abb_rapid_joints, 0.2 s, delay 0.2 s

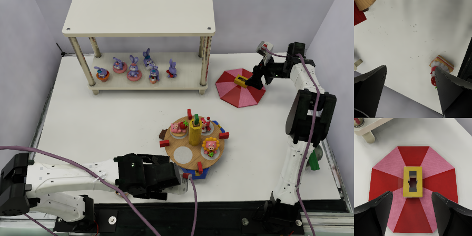R joints -11 132 110 -36 -54 -51, 546 -293 97, 48 73 -50, 83 -55 -1, 60. L joints -79 75 56 -58 -25 20, 126 107 117, 46 -11 -88, -88 7 -47, 76. Camera -178 -6 942, 53 1 -85, 1 -100 -1
T_ROB_R: MoveAbsJ [-11.1,132.3,110.4,-35.8,-53.6,-50.5], vmax, fine, tool0;
T_ROB_R: g_MoveTo 60.5;
T_ROB_L: MoveAbsJ [-78.7,74.7,55.6,-57.8,-25.5,19.9], vmax, fine, tool0;
T_ROB_L: g_MoveTo 75.7;

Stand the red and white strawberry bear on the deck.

T_ROB_R: g_MoveTo 59.6;
T_ROB_L: MoveAbsJ [-66.7,49.1,40.0,-52.7,-15.7,-2.2], vmax, fine, tool0;
T_ROB_L: g_MoveTo 76.8;
